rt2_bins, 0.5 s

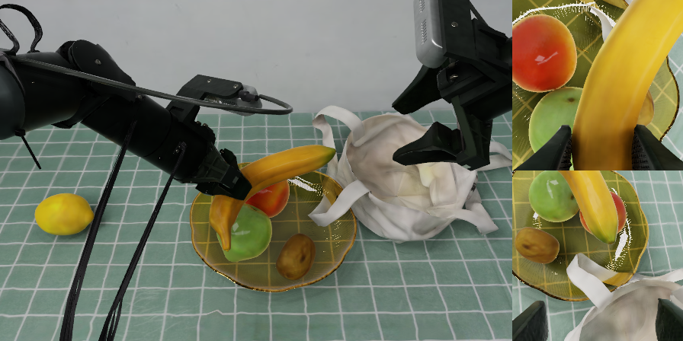R 357 -139 240, 30 54 -79, 95 -14 27, 59. L 362 53 150, 16 -57 -80, -70 -64 32, 31. Camera 1 20 546, 70 1 -72, -1 -100 -2

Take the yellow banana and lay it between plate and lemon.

0 127 111 133 127 128 128 102 129 167 130 155 139 195 194
